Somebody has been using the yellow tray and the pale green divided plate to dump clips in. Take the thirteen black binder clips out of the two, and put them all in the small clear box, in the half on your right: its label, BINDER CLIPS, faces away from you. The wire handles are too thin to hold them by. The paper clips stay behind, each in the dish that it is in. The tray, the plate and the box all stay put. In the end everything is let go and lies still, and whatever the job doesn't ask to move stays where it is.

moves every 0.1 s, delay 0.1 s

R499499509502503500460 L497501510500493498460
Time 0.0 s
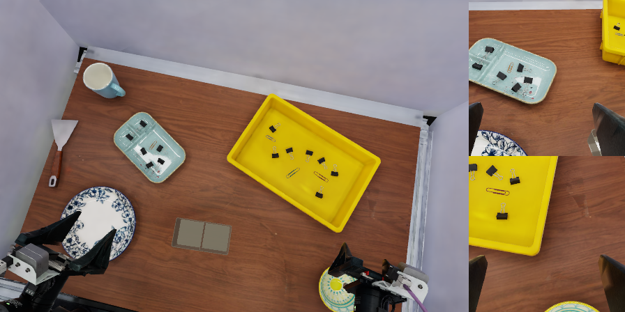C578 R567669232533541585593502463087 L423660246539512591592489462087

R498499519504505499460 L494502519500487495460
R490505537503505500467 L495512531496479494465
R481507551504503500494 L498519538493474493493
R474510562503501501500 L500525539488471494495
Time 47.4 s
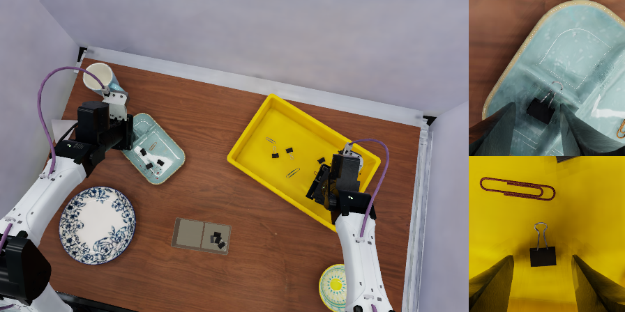C578 R558720267513594530591501458044 L415717309510582557599500483034

hold
hold
hold
R500500499499501499460 L501499498
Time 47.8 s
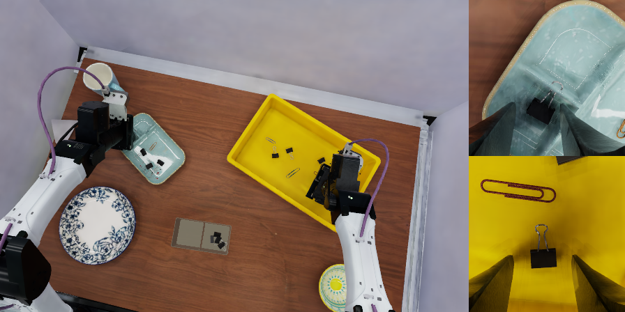C578 R558720267513594530591501458044 L415717309510582557599500483034

R500500499499501499460 L501497497
R501500499499501499467 L500499496
R500499499499500500482 L499500495
R500499499500500500482 L499501495
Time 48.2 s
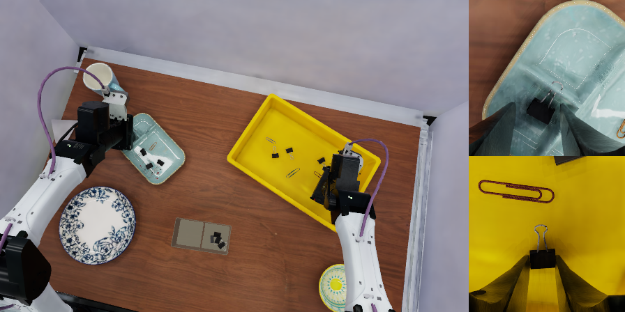C578 R558720267514594530591500458019 L415717309510582557599500483034

R500499499500500500482 L500501495
R499484493498500500490 L499501496
R498469488496500500490 L499501496
R495455482493500501490 L499501496497499501466
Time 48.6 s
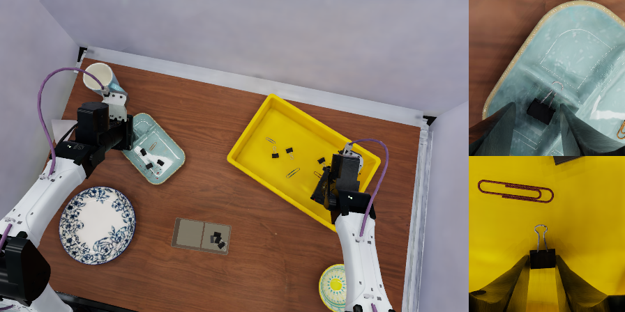C578 R558720266514595529591499458019 L415717309510581557599500483034

R492442482492500502490 L500501496497500501466
R482431485495499502490 L500499498498500500478
R473426485496498503490 L499498499499499500478
R458428480499498501490 L499499499499499500478
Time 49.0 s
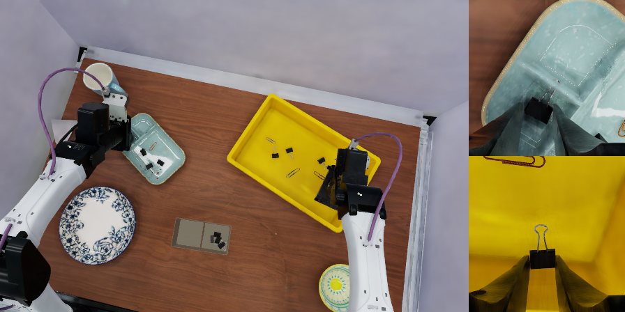C578 R557707264514597522590497457019 L415718308510582556599500483023

R449428477502498500490
R436454469498497500490
R428472466495496501490
R421484464494495503490
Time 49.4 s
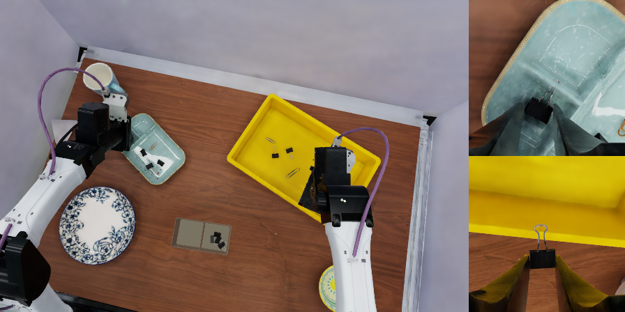C578 R541693259513597520592496462019 L415718308509583556599500483023

R416489460492494505490
R413489458492494507490 L500498502
R410489457491495510490 L500498502
R410494464494495510490 L500498502
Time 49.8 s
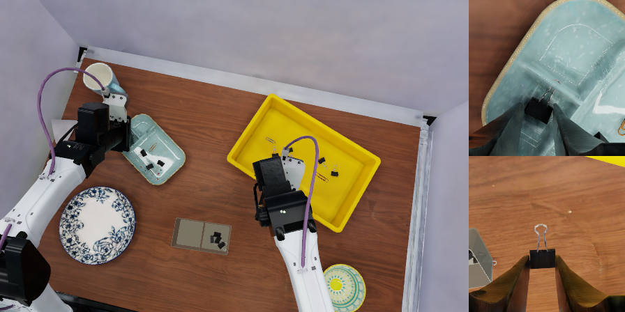C578 R515693249509599513596495472019 L415718308509583555599500483023

R411500472497496510490 L500498503
R421519478498497509490 L500499503
R431533481499497508490 L500498503
R452537485501499507490 L500498503
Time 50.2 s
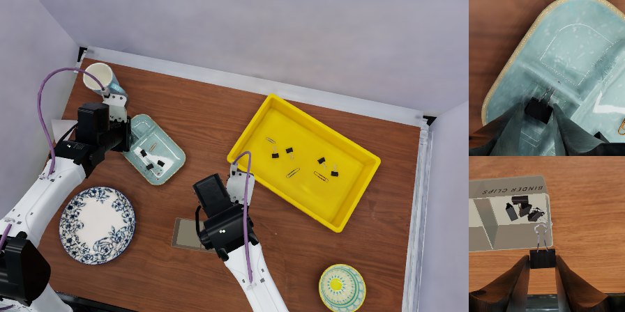C578 R489695240502599511598500480019 L415718308509583555599500483023

R469536488503500506490 L500498503
R483534490502500505490 L500499503
R490528492501500504490 L500498503
R492514495502500505490 L500498503
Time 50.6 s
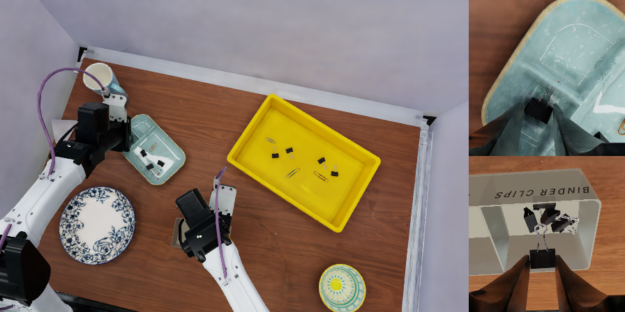C578 R482711234503600506598498482019 L415718308509583555599500484023

R492506496502500505490 L500499503
R496501496502499503490 L500499503
R500497496502499501490 L501499502
R499493497 L501499502
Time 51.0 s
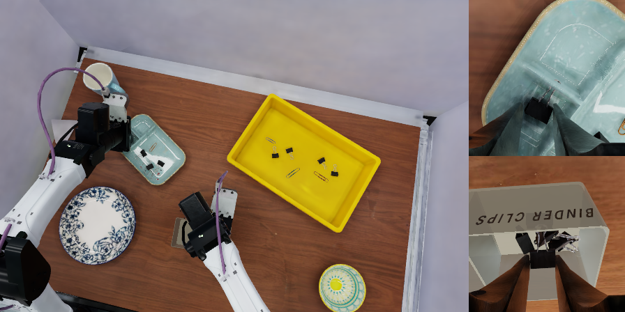C578 R483717232504600505598497481019 L415718308509583555599500484023

R499491498
R498489499502499502490
R497489499502499502490
R497489499502499502490
R497489499502499502490
R497489499502499502490
R498490499
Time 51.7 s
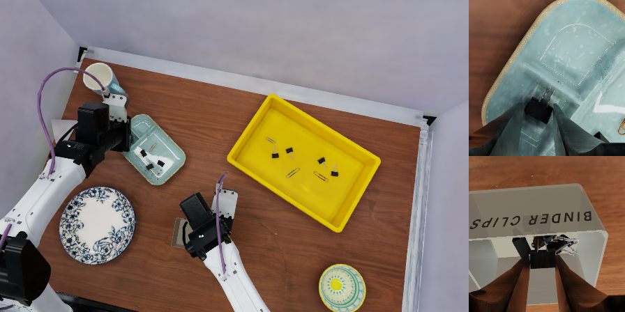C578 R483717232504600506598497481019 L415718308509583555599500484023

R498492498
R499496498
hold
R500503499
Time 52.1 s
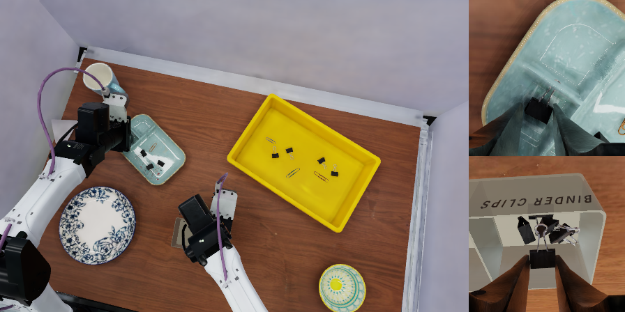C578 R483714232502600508598499482019 L415718308509583555599500484023

R500503499
R500502499
R500502499
R500502500
R500502499
R500502499
R500502500
R500502500
R501499498499500499514 L499482496500500500490
R502496497498500499512 L498465492499501500490
R503494497498500499511 L499448488497501501490
R502491498 L501431487
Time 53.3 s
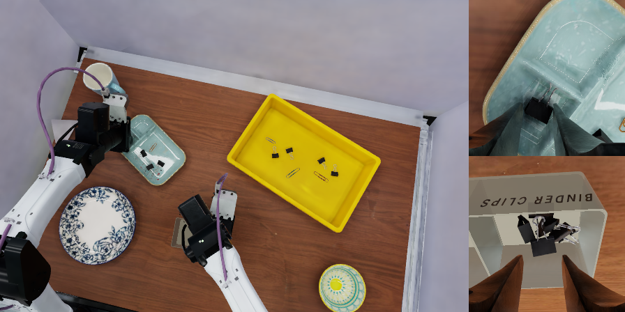C578 R483714232502600507598499482029 L414718306508585552599500484023

R504485499498499499500 L511421490504502500490
R507478501498499498500 L521418489509502500490
R509460506498498497517 L535427477511505499490
R513447510497497496517 L546436467513507499490
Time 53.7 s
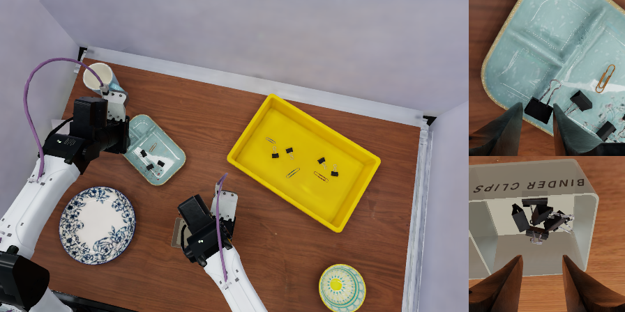C578 R483711231504600505598497482032 L418706301508588547598501481023

R519446522502495497513 L554450453512511498490
R527456529506493497500 L557463443509513498490
R545466538511489497500 L559470441508515498490
R555467550517485499500 L560473443508515497490
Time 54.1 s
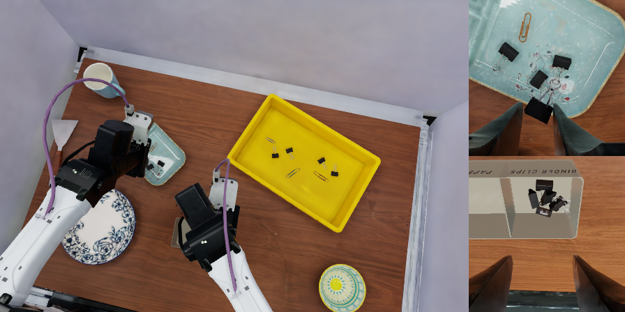C578 R485694238500599512599501486046 L436699284514587546594502467023

R562480559518482502500 L560478444507515497490
R563487565519479506500 L560482444505515497490
R565491566521478506500 L560482445505514496490
R566496565521476504500 L559482444505513496490
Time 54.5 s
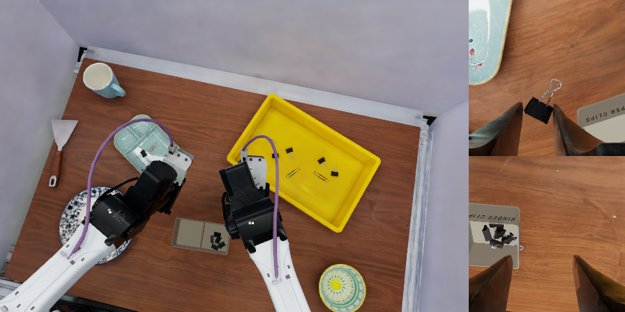C578 R505691253497598522600503498046 L456699263522589541586503449023

R567495565522476503500 L557480445506511495490
R567491566524476503500 L557479447506510494490
R568497568525477502500 L549484460507507492490
R567504571525478502500 L543489474507505491490
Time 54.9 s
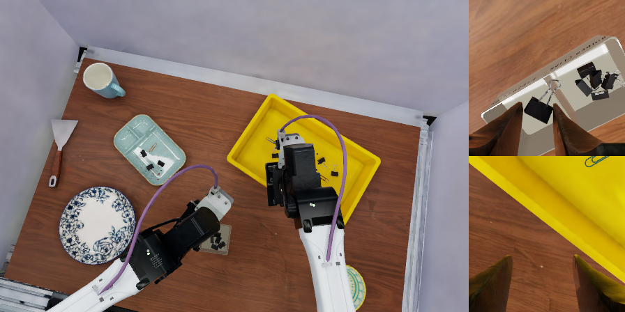C578 R527692268490593535599506515046 L475700242528589536575503434023

R562518572524481501500 L534502493507502490490
R558528570522483501500 L528515506507500490490
R548535559519486500500 L518523510506499492490
R541536551516489500500 L512522509505499494490
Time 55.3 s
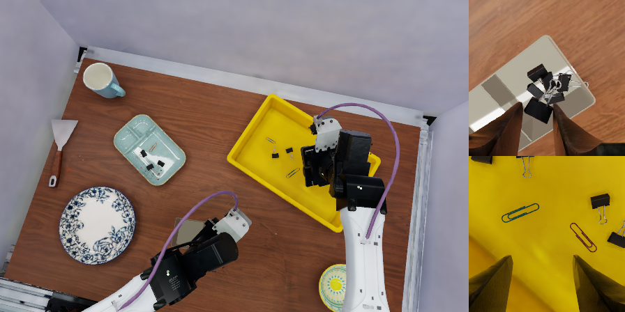C578 R549700284483587547596504527046 L483706235533587536571502430023

R528531539513493500500 L510511510505499494490
R520526532510496500500 L510503510505499494490
R512519524509498500500 L510499509503500494490
R508516519507498500500 L507498506502501494490
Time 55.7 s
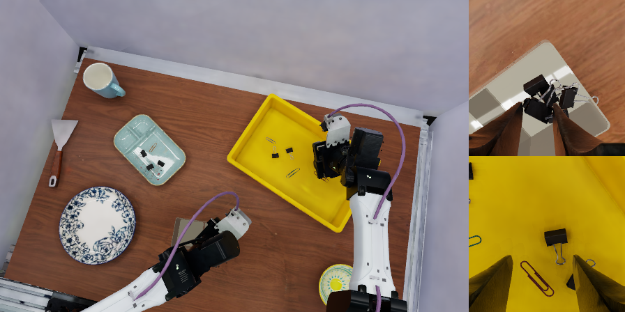C578 R558712291481584550595503531046 L483714235531588535572503430023

R506513514506498500500 L506496506502501494490
R504515509504498501500 L507492504502501494490
R504519505501500500500 L509489505502501494490
R503519503500501499500 L509488506503501494490
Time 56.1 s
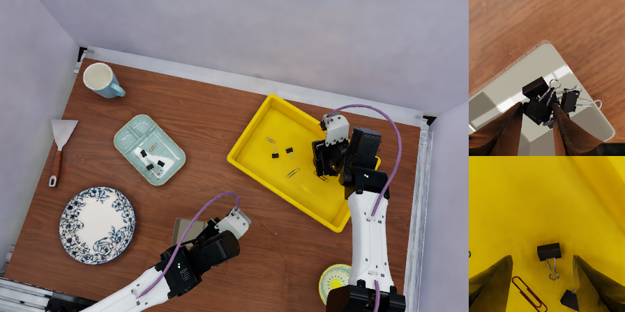C578 R558715293481583552595502532046 L483717235531589535571503430023

R504514505 L509488506503501494490
R506511505 L509488506503501494490
R506508507 L508489505502501494490
R506507507 L506489504502501495490
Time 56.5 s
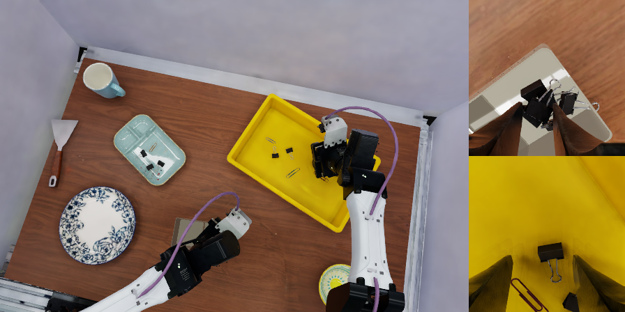C578 R558717292481584551595502532046 L484716235532588535571502430023

R506507506 L503491504502500497490
R505507506 L501492503
R505507505 L499492503
R504505504 L499493502
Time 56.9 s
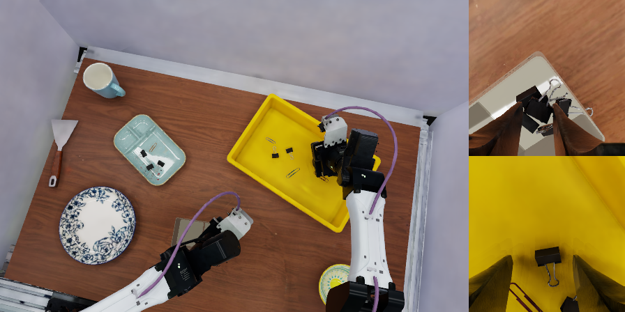C578 R559718293482583552595501532046 L486716236535587536571501430023

R503503502 L499494502
L499496501
L498500501
L498502501
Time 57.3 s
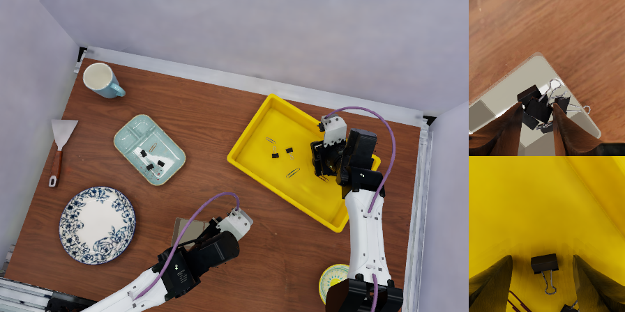C578 R559719294482583553595500532046 L486714236536586537571500430023

L498502500
L498501500
hold
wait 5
R500500499500500500460 L498499499499500501514
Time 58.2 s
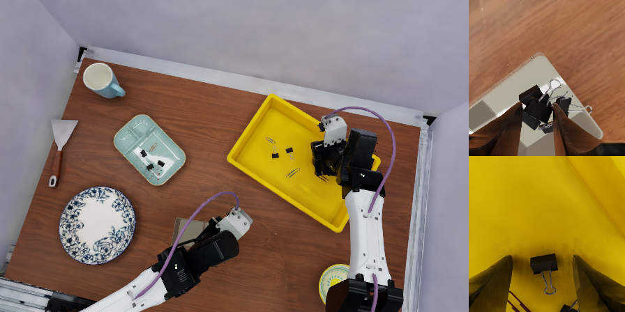C578 R559719294482583553595500532046 L486714236536586537571500430023

R500500499500500500460 L498497499499500501508
R500500499500500500465 L498495499499500501508
R499500499500500501481 L499492499
R499500500500500500481 L497480499
